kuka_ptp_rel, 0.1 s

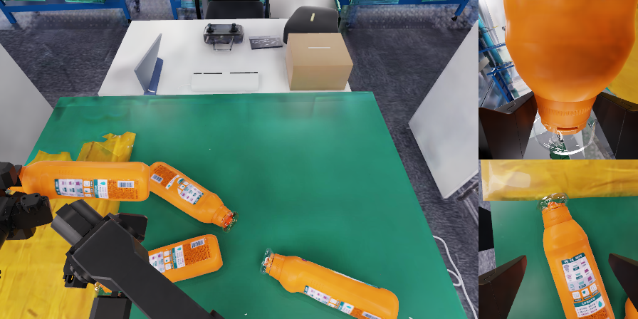R joints 56 134 119 -57 -4 -34, 291 193 132, 12 29 -95, 99 -1 13, 86. L joints 25 94 46 33 12 108, 445 421 232, 94 22 -26, -30 19 -93, 48. Camera 143 -54 726, 58 3 -81, 2 -100 -2

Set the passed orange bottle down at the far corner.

R: PTP_REL {A1 -2.10, A2 -2.64, A3 -1.24, A4 -1.51, A5 -1.48, A6 0.50}
R: GRIP(86.0)
L: GRIP(4.1)
